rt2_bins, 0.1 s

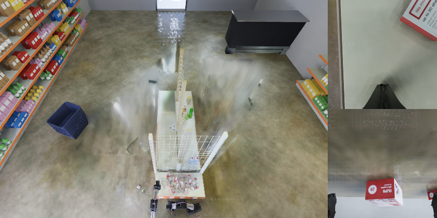R 192 -65 36, 51 -21 -83, 34 94 -3, 89. L 447 98 143, 31 -10 -95, -33 -94 0, 0. Camera -90 180 2831, 57 -20 -79, -33 -94 0

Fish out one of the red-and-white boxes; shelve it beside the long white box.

0 128 128 128 128 128 128 2 128 128 128 128 128 128 255
